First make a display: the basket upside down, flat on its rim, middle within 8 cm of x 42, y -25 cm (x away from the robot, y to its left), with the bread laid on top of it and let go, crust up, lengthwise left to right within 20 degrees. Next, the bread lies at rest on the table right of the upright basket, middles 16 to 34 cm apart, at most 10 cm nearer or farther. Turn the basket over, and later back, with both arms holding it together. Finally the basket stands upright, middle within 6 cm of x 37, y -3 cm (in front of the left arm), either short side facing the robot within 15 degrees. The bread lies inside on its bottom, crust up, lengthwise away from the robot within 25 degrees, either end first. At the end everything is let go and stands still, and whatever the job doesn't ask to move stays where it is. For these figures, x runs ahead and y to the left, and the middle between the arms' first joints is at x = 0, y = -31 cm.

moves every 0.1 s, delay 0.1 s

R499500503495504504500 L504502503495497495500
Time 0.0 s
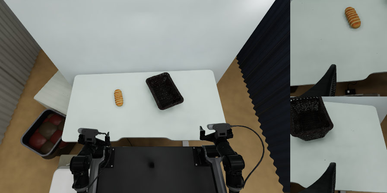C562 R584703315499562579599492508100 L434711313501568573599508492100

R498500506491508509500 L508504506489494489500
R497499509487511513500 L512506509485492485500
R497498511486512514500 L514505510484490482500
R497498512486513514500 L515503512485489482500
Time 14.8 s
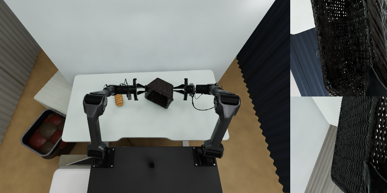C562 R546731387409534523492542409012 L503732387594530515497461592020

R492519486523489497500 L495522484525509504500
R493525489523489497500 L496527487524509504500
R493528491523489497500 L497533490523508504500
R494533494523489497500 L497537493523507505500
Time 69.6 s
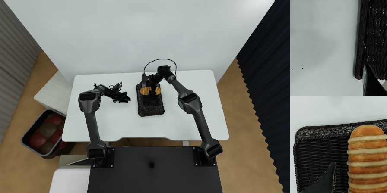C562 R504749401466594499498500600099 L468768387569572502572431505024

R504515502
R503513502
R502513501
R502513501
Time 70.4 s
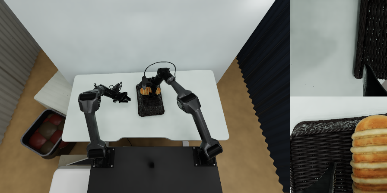C562 R505755401468595496498503600099 L468768386569572501572431505024

R501507501500500501460
R501506501500500501460
R501505501500500501465
R501504502500500501485
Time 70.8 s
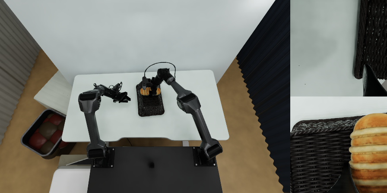C562 R505756401468595496498503600066 L468768386569572501572431505024

R501504501500500501493
R501504501500500501495
R501504501500500501495
R500503501500500500495
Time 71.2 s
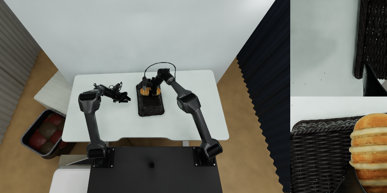C562 R505757401467594496498503600056 L468768386569572501572431505024

R500502501500500500505
R500502501
hold
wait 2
R510488499
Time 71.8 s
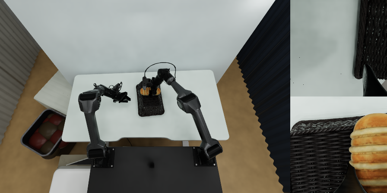C562 R505757401467594496498503600056 L468768386569572501572431505024

R519475498
R533475496
R541475496500501500500
R543478495
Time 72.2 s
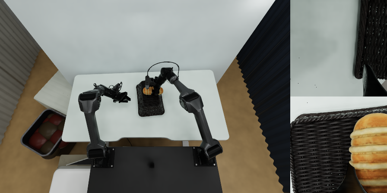C562 R512754401468595495499505600056 L468768386569572501572431505024

R527482497
R526485498
R530487497502501501500
R537488495
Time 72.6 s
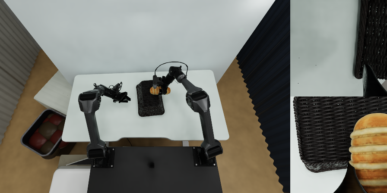C562 R524752399468595495499506600056 L468768386569572501572431505024

R527488498
R528489498
R531489497
R537489495502500502500
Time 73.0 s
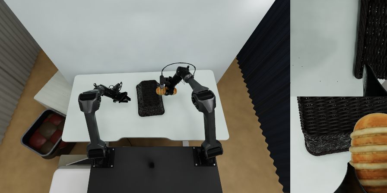C562 R536752398468595495501506600056 L468768386569572501572431505024

R527489498
R528489498502501501500
R531490497
R536490495502501501500
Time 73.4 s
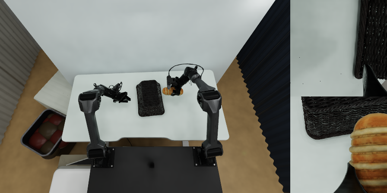C562 R547751397467594496502505600056 L468768386569572501572431505024

R528490497
R528491496
R531491496501500501500
R537492495501501501500
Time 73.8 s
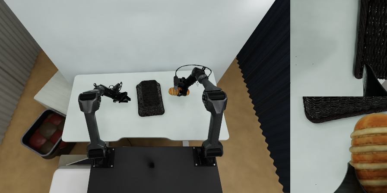C562 R558751396467594497504504600056 L468768387569572501572431505024

R527491496
R525499494
R526506493
R530513493500500501500
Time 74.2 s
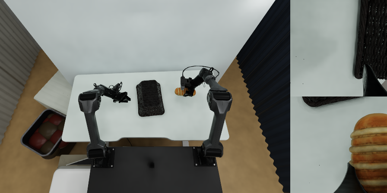C562 R569752396467594498506504600056 L468768387569572501572431505024

R528523495
R522532496
R516537496500501501500
R508524497
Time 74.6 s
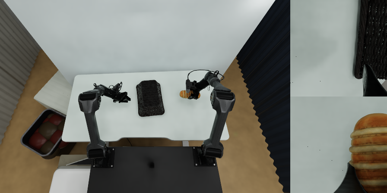C562 R579761394467594499507504600056 L468768387569572501572431505024

R505523498
R502523499500501501500
R502525498
R501517497
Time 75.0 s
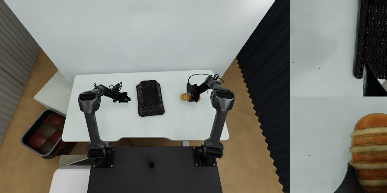C562 R581771394466594499508504600056 L468768387569572501572431505024

R500513498
R499511499
R498511499
R498506500
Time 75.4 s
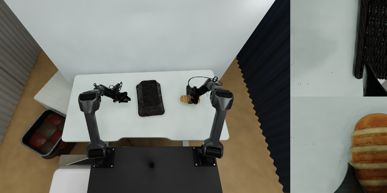C562 R582777393466594499508504600056 L468768386569572501572431505024

R498504500
R498503500
R498503500
R498502500
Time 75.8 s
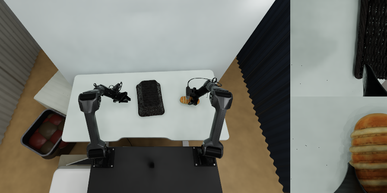C562 R582780393466594499508504600056 L468768386569572501572431505024

R498501501
R498500501
R498500501
R498501501
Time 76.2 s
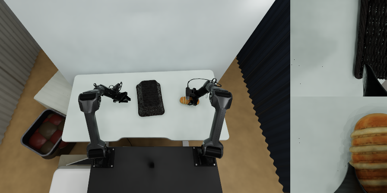C562 R582782393466594499508504600056 L468768386569572501572431505024

R498501500
R498500501500501500540
R498500501500501500540
R498499501500501500531
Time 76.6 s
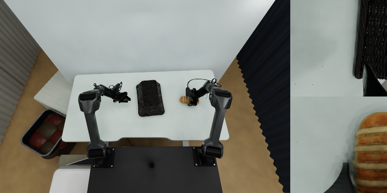C562 R582782393466594499509504600078 L468768386569572501572431505023

R498498500500500501512
R498497500
R498498500
R498498499
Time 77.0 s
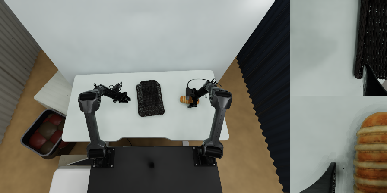C562 R582783393466594500509504600099 L468768386569572501572431505023

R499498499
R499498499
R499498499
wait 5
R488490501
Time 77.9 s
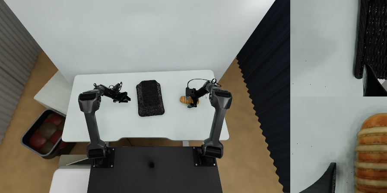C562 R582782393466594499509504599099 L468768386569572501572431505023

R476481502 L501501500
R467474503 L502502500
R474480502 L502502500
R479484501497507502500 L502503500
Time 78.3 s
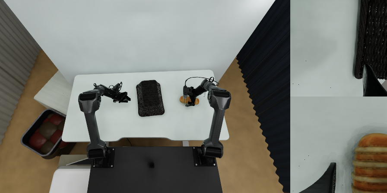C562 R577778394466594500508503600099 L468768386569572501572431505023

R481485500494513504500 L503504500
R482485501491518506500 L504505500
R482484501490520508500 L505506500
R483484502489520508500 L506507500
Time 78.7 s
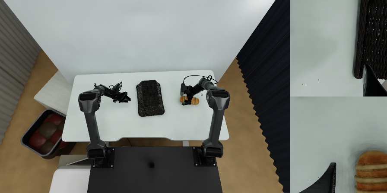C562 R569772394461592498521511597099 L468768387569572501572431505023

R484482504489521508500 L506508500
R486480504489520508500 L505509500
R488479504489520508500 L504510500
R487480504489520508500 L504511500
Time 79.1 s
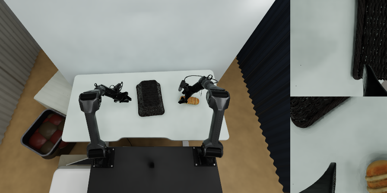C562 R565768393453588495540526588099 L469768387570571501571430505023

R487481503488520508500 L504512500
R485485503488520508500 L505512500
R483488503487520508500 L504511500
R481491502487520508500 L504511500
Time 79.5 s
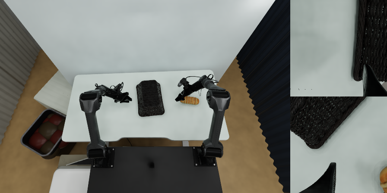C562 R560763393444583495554542573099 L470769387570571501571430505023

R480493501487519508500 L504511500
R478496499486518508500 L505511500
R477498499485518508500 L505511500
R477500498484518508469 L505511500
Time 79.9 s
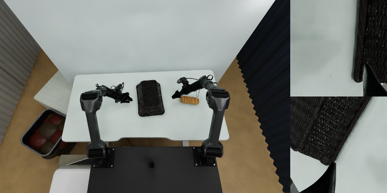C562 R555761394437578496563554556099 L471770387570571501571430505023

R477503497484517508469 L504512500
R485504497488512506482 L503511500
R486507497489510505500 L503510501
R487507497489510505500 L503510501
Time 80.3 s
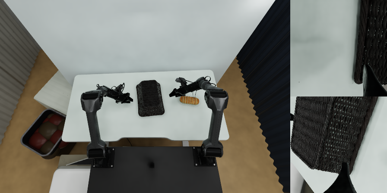C562 R548760394430571497567567534069 L472771386570571501571430505023

R487507497489510505500 L503510501
R491507497492507504500 L503509501
R492508498493506503500 L503508501
R492509498492506503500 L503508501
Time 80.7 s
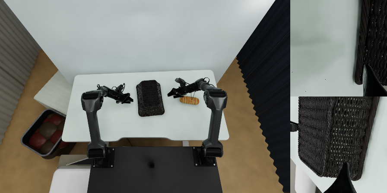C562 R545761393426567498566572521069 L472771386570571501571430505023

R491509497491507504500 L502508501
R491510497491507504500 L502509501
R492509497493506503500 L502509501
R494507498495504502500 L502509501
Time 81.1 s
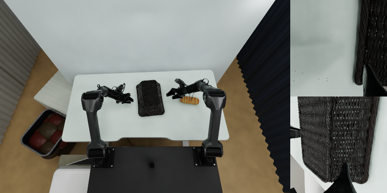C562 R543763393424564499564576511069 L473772386570571501571430505023

R497506498497502501500 L502508501
R499505498 L502508501
R499505498 L501506502
R499505498 L501503502
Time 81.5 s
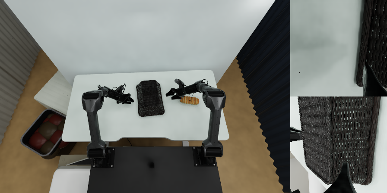C562 R542763393423563499563577508069 L473773386570572501572431505023

R499504499
R500503499
hold
hold
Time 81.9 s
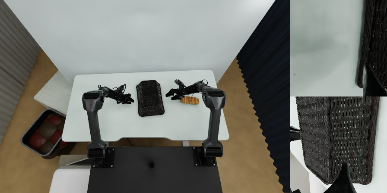C562 R542764392422563498563577507069 L473774386569572501572431505023

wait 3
R493509501 L507509499
R486517501 L514517499
R481524501 L519524499
R479525501 L521525500
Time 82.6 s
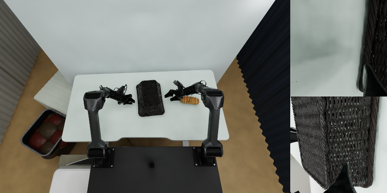C562 R540768392423563498563577505069 L476777386569572501572431506023

R481517503 L520519501
R482510504 L518513502
R484503504 L516507502
R485500504 L514504502
